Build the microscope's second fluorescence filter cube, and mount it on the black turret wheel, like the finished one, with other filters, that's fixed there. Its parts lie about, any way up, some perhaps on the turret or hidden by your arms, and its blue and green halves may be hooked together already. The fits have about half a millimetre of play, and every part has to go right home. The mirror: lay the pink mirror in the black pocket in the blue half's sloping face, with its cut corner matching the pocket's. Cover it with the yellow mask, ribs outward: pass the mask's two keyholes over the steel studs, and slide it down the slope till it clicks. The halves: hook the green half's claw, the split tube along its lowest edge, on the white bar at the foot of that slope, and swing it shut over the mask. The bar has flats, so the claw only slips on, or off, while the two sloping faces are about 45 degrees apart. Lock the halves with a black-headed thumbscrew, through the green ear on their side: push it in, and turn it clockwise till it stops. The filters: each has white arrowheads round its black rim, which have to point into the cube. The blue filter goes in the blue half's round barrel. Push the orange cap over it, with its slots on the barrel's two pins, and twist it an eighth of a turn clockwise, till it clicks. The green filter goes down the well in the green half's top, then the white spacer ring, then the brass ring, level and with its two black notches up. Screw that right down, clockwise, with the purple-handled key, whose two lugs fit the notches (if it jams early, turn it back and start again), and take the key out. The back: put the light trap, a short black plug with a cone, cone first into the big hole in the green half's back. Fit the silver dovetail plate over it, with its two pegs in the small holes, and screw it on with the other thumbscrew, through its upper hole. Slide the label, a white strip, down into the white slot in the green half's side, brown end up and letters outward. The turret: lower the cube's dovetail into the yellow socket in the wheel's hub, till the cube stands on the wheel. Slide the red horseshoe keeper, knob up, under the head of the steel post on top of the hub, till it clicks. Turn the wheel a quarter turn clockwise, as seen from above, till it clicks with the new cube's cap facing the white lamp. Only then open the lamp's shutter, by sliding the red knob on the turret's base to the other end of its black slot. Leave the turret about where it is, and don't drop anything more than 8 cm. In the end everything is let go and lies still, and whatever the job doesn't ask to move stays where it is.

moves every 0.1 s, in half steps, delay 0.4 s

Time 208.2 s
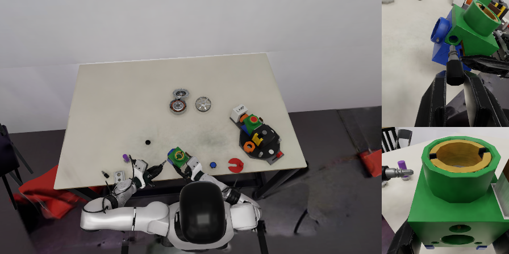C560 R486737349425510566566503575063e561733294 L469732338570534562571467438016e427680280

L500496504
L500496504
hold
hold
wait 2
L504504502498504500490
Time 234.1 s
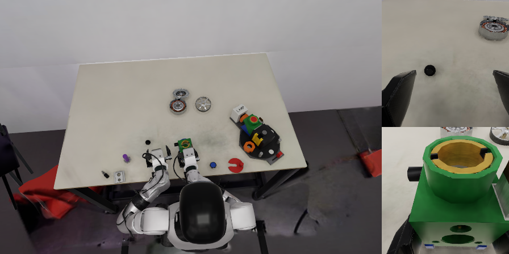C560 R495749366478529593597499523063e544736297 L461734361479528594598500522078e441726283

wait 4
R500506500
R500512500
R498518500
R498520500
R498520498
R500520498
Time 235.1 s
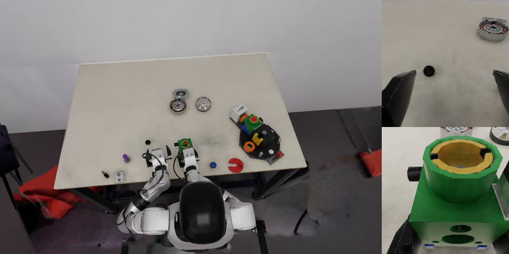C560 R495750366478529593597499523063e544736297 L462733361479527594598499522078e441726283

R500516498
R500510498
R498506498500500502515
R498506498500500502515
R500510496496500500511
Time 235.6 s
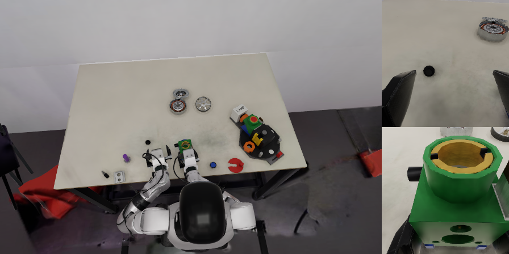C560 R495753367478529593597498523063e544736297 L462733361479527594598499522078e441726283

R504522494492500496500
R504518494494500496500
R504512496
R502510498
R500506498
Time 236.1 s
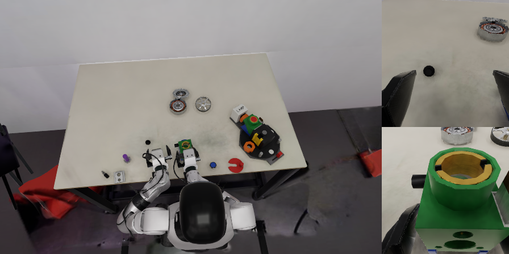C560 R494752367478527594597500523077e543736297 L462733361479527594598499522078e441726283

hold
hold
hold
hold
R502496492
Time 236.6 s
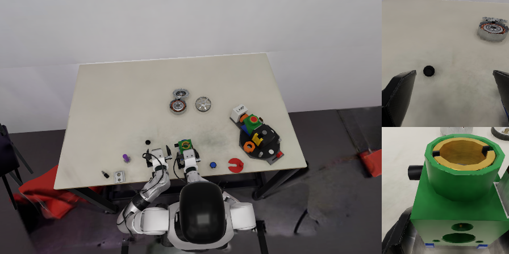C560 R495753367478528593597499523077e544736296 L462733361479527594598499522078e441726283

R503494484
R505490474
R506488470 L500502500
R508486464
R508484462
R508484458
R508484458
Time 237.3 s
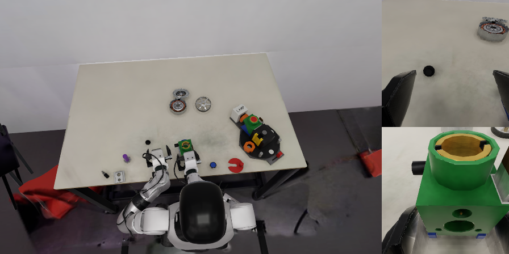C560 R496753363478529593597500523077e545737294 L462733361479527594598499522078e441726283

R517472475498494494500 L518496499500496498500
R527460491494492492500 L538490498502490494500
R548480503487486487471 L558476495505484490500
R566504508481482487471 L564466493507478490500
R564518509483482487483 L556468493504480492500
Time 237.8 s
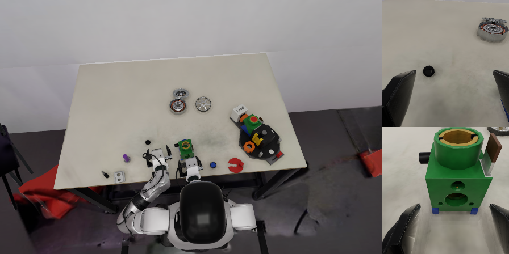C560 R498750355477529593597499524077e551737290 L463733361479527594597498523078e444727285

R558514507482480491500 L560480501502486496500
R560514503482480491500 L565492512500490498500e593520525
R562512503484482491500e556468495 L569496518500492500500e599516519
R558502497482480493500e554464493 L567510522498500506500
R563496491482478493500 L565520526497510514500
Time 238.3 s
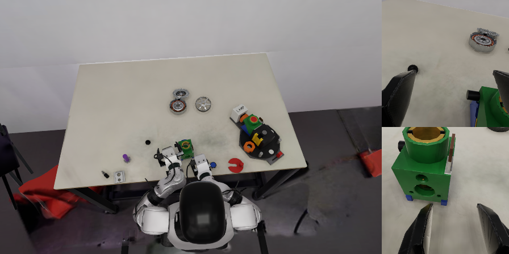C560 R509749355471540587593493535049e562733291 L474727361469525592593489534078e455732292

R559492491484480491500 L565524520495516512500
R553486483484478493500 L552536507493522512500e521506485
R549482479484478495500 L536544498493524512500e506512472
R545480480486482493500 L526540493495522512500
R533478482488484495500 L518526499500516508500
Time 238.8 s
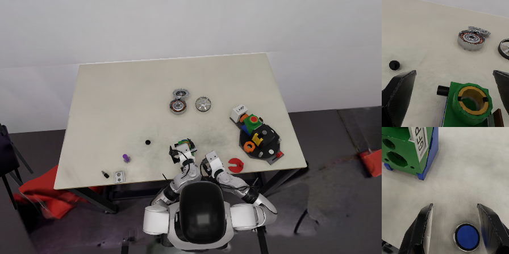C560 R523752354460555573585492553049e575724290 L489729366468526591593492535078e470735296

R527480483490486495500 L518522497500512504500
R527482485492488496500 L514520497498508502500
R523484489492490498500 L514518497498506502500
R522486493494492496500 L512514499
R518488497496496496500 L510510499
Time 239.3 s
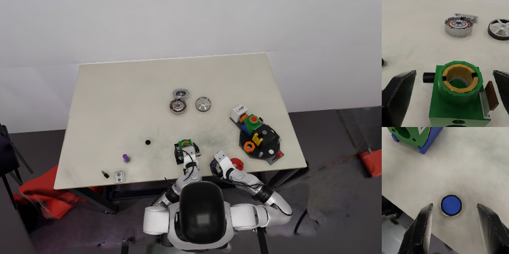C560 R530749348452565559575495566049e584714289 L493737366477527593597500524078e470736293

R512496503496496496500 L510506497
R506504508496494496500 L510502497
R507512512494494494500 L510500497
R509514511494496494500 L510500499
R514508509 L510500499
